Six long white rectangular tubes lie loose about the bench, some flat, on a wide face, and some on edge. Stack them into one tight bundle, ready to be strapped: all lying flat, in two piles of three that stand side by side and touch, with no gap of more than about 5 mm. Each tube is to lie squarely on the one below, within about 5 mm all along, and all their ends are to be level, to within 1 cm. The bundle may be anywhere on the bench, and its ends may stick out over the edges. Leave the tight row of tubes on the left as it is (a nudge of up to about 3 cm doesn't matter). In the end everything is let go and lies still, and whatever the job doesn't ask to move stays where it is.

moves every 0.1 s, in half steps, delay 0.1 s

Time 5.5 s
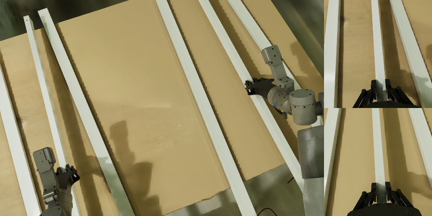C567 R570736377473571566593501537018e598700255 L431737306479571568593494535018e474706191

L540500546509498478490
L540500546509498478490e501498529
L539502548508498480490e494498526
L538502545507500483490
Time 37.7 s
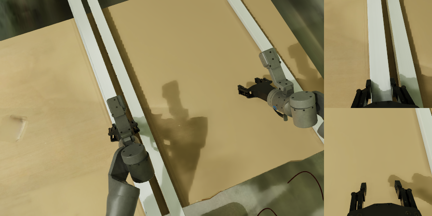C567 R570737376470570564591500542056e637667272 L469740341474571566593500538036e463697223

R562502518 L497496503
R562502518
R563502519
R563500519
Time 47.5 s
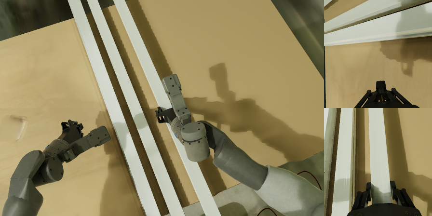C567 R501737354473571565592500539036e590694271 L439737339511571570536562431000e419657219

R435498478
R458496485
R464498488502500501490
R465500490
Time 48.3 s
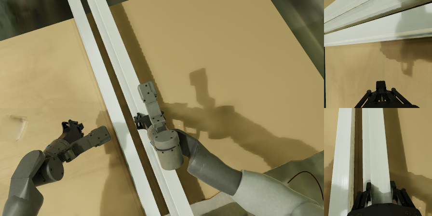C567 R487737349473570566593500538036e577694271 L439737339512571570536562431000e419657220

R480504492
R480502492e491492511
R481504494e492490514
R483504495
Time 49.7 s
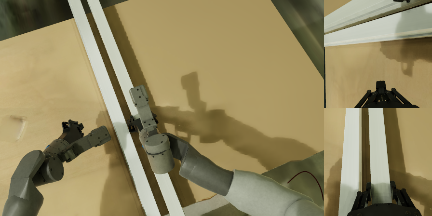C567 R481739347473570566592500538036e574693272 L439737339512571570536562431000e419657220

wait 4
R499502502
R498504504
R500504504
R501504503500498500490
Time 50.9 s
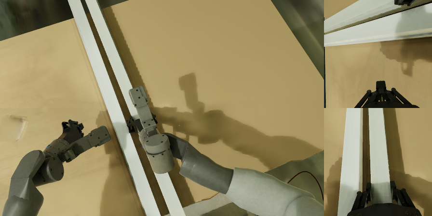C567 R481741348472570565592500539036e574692274 L439737339512571570536562431000e419657220

R502504501
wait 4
R502496501
R502492501
R502494501500502500490
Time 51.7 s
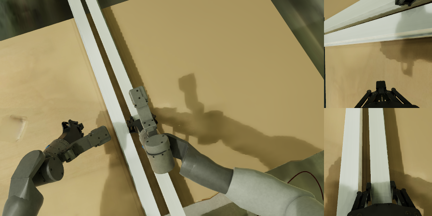C567 R481741347472570565592500540036e574692274 L439737339512571570536562431000e419657220

R503496503
R501502503
R500506500
R498506499e504492512
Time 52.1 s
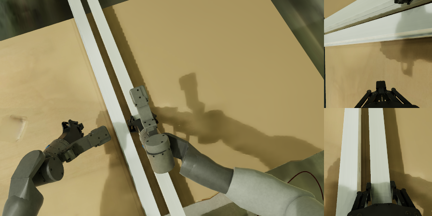C567 R482741348473570566592500539036e574692274 L439737339512571570536562431000e419657220

R498504499e504492512
hold
hold
hold
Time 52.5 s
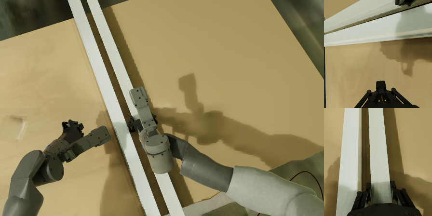C567 R481742348472570566592500539036e575691275 L439737339512571570536562431000e419657220

hold
R500500500500500500514
R500500500500500500513
R500500500500500500511
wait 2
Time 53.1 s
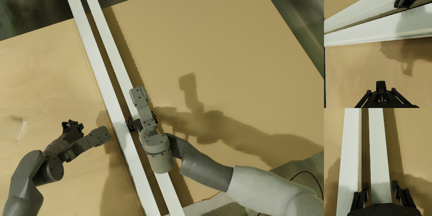C567 R481741348472570566592500539047e575691276 L439737339512571570536562431000e419658220

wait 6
R501482498 L505510509
R500464500 L513520516
R512454507 L521530523
R524452514 L524534527
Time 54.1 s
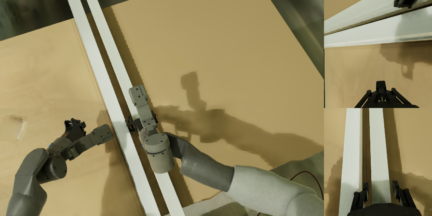C567 R482737347472570565592500539047e576691276 L441739341512570570536563431000e421659222

R544468520504502502507 L524536527
R550484520504500502507 L524538525
R557496519502500501508 L525536523
R556492521501500503505 L530534523
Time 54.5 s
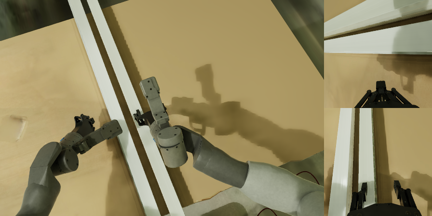C567 R490732351472569567592500539054e583691277 L446746347512570570537563431000e426663229

R556494521501500503506 L532528522
R556494521e542502491 L536524519
R556494521502502501507e541502489 L522514509
R556494521502502501505 L506508500
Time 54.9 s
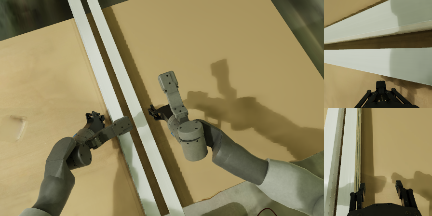C567 R501731355471568567592500539061e593691277 L453750351512570570537563431000e432666234

R553496519502500501507 L494504498
R543496515502500501505 L494502498
R536496512 L496502498
R519496508 L496502498
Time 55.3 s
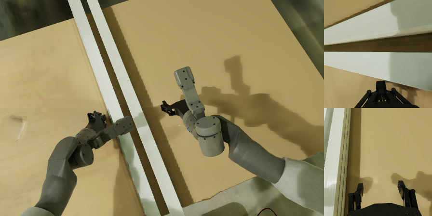C567 R511730358471567568592500539068e601690276 L453751351512570570537562431000e432667234

R517498507
R516498504
R519498508
R515498506
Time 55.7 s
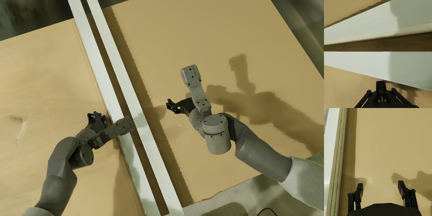C567 R514729360471567569592500539068e604689276 L453751351512570570536562431000e432667234

R515498506
R515498506
R513498505
R507498503
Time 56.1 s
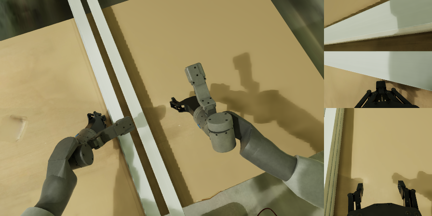C567 R517729361471567569592500539068e606688276 L453751351512571570536562431000e432667234

hold
hold
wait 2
L509502504
L519504508
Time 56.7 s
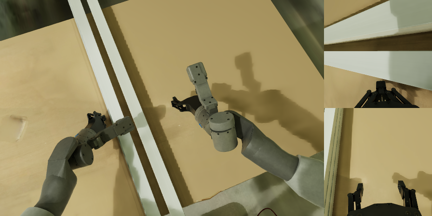C567 R518729361471567568592500539068e607688276 L453751351512571570536562431000e433667235

L527504509
L527502509
L523502507
L526502506
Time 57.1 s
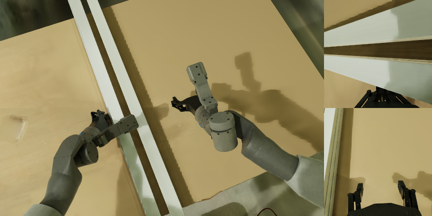C567 R518729361471567568592500539068e607688276 L455752353511571570536563431000e434667236

L529500508
L531500508
L529502508
L529500508
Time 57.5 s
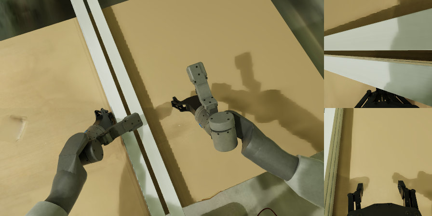C567 R518729361471567568592500539068e607688276 L458752354510571570536563431000e436668238

L529500508
L531500508
L531500508
L531500508
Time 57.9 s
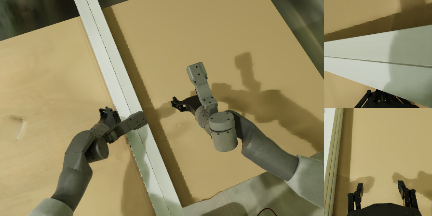C567 R518729361471567568592500539068e607688276 L462752356510571570536563431000e438668239

L532500506
L534500507
L513496499
L494492489
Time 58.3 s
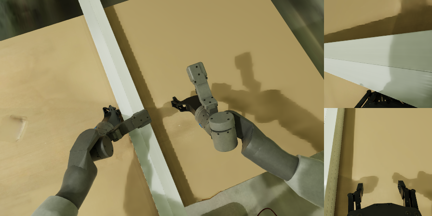C567 R518729361471567568592500539068e607688276 L464752357510571570536563431000e439668240

L478480480
L466470478
L468462478
L470460477
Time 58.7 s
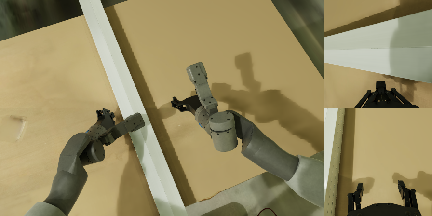C567 R518729361471567568592500539068e607688276 L459748352511571570536562431000e434666236

L473458476501500498514
L472460474501500498510e466490462
L474460472500502500528e466490460
L475464471501500498519
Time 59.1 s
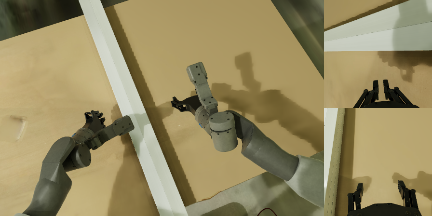C567 R518729361471567568592500539068e607688276 L452741347511571569536562430013e426662229

L475464471501500498535
L471462471501500498524
L473460472503500499536
L473462472503500499524
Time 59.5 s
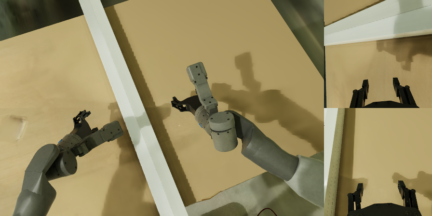C567 R518729361471567568592500539068e607688276 L446735341511571569536562430053e420659222

L487476484500500500515
L497488497
L506494502
L506496502
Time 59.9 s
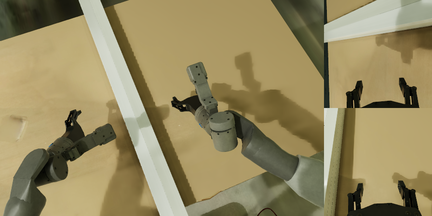C567 R518729361471567568592500539068e607688276 L443731337511571569536562430072e418657218

L506496502
L506496502
L504498502
hold
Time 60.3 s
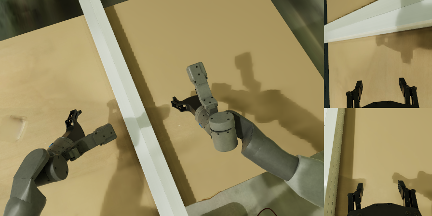C567 R518729361471567568592500539068e607688276 L443731338511571569536562430072e418657218

hold
hold
hold
hold
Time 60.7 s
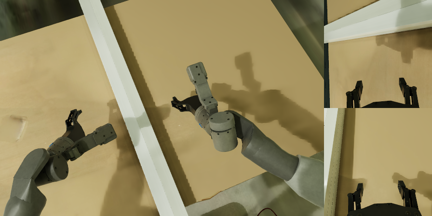C567 R518729361471567568592500539068e607688276 L443731338511571569536562430072e418657218

hold
hold
hold
hold
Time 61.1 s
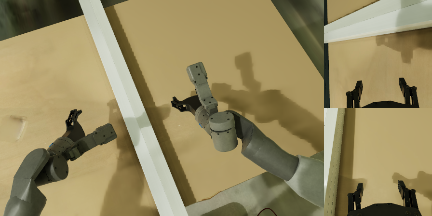C567 R518729361471567568592500539068e607688276 L443731338511571569536562430072e418657218

done
